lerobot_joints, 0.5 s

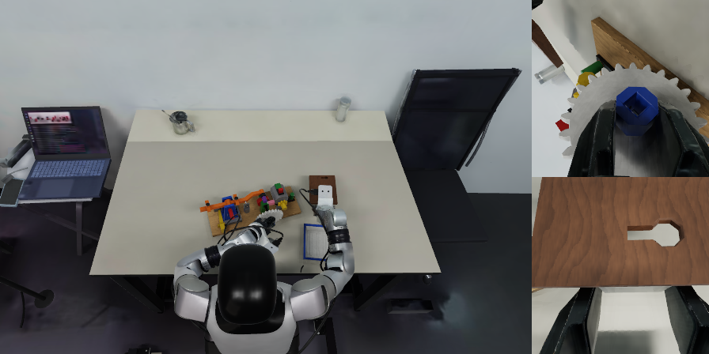R joints -47 -43 9 20 65 68 -31, 386 -256 58, 60 -14 -79, -9 -99 11, 40. L joints -47 23 -59 -6 67 14 -49, 325 -61 68, 66 -47 -58, -18 65 -74, 24. Camera -180 -18 1068, 57 -2 -82, 0 -100 2
{"right_j1.pos": -46.7, "right_j2.pos": -43.0, "right_j3.pos": 8.6, "right_j4.pos": 19.5, "right_j5.pos": 65.2, "right_j6.pos": 68.2, "right_j7.pos": -31.1, "right_grip.pos": 50, "left_j1.pos": -47.2, "left_j2.pos": 23.1, "left_j3.pos": -58.8, "left_j4.pos": -6.1, "left_j5.pos": 67.4, "left_j6.pos": 14.2, "left_j7.pos": -48.7, "left_grip.pos": 30}

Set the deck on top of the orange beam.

{"right_j1.pos": -41.8, "right_j2.pos": -43.0, "right_j3.pos": 7.5, "right_j4.pos": 5.8, "right_j5.pos": 65.8, "right_j6.pos": 67.4, "right_j7.pos": -38.5, "right_grip.pos": 0, "left_j1.pos": -47.2, "left_j2.pos": 23.2, "left_j3.pos": -58.8, "left_j4.pos": -6.0, "left_j5.pos": 67.4, "left_j6.pos": 14.1, "left_j7.pos": -48.6, "left_grip.pos": 0}
